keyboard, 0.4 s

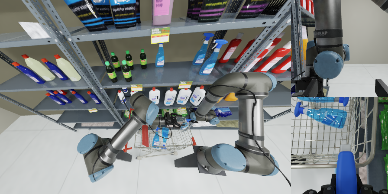R 472 983 437, -40 92 -2, -4 0 100, 29. L 296 724 325, 100 -1 -2, -2 -1 -100, 87. Camera 479, -5 75 65, 100 7 0

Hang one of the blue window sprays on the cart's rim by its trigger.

R> d2 w1 x28
